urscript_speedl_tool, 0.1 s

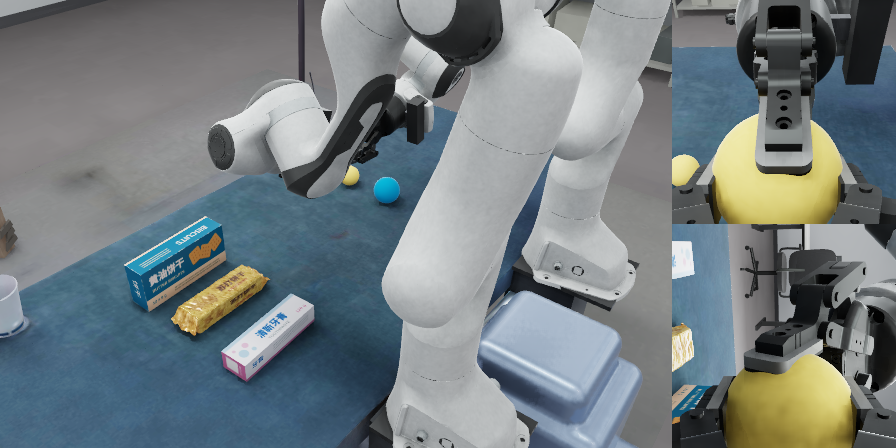R 16 583 1070, -63 13 -77, -8 -99 -10, 49. L 13 586 1071, 57 39 72, 78 1 -62, 49. Camera 836, 0 58 81, 100 0 0

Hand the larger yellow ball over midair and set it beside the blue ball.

speedl(in_tool([0.000, 0.000, 0.000, 0.00, 0.00, 0.00]), a=5) # right
rq_move(229) # right
speedl(in_tool([0.000, 0.000, 0.000, 0.00, 0.00, 0.00]), a=5) # left
rq_move(230) # left
